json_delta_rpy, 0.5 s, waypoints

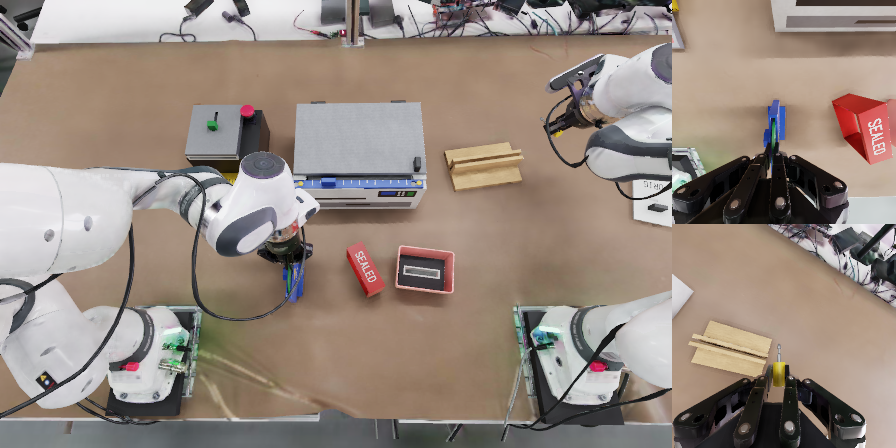R 490 -502 191, 32 -9 -94, 39 -89 22, 20. L 161 166 118, -25 2 -97, -3 -100 -1, 4. Camera -14 35 938, 32 2 -95, 0 -100 -2

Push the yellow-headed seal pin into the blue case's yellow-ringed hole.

{"right": {"position": {"x": -111.3, "y": 175.0, "z": 33.4}, "rotation": {"roll": -5.9, "pitch": -2.1, "yaw": 5.6}, "grip": 0.00}, "left": {"position": {"x": 0.0, "y": 0.1, "z": 0.1}, "rotation": {"roll": 0.0, "pitch": -0.1, "yaw": 0.1}, "grip": 0.00}}
